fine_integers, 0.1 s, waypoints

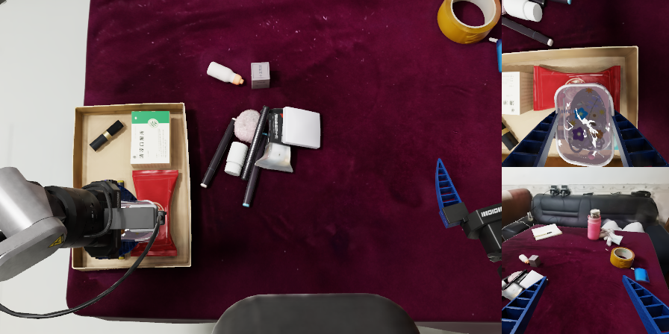R 343 -322 246, 94 24 -26, 25 -97 -1, 102. L 285 220 83, 10 -35 -93, -100 -3 -9, 63. Camera 127 18 1151, 23 -1 -97, -2 -100 0
34280,-32214,24624,-23528,-2910,-18098,10220,28544,22029,8306,20825,-20490,4687,6320

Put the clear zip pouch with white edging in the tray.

34280,-32214,24624,-23528,-2910,-18098,10220,28435,21934,7526,20747,-20500,4695,2214
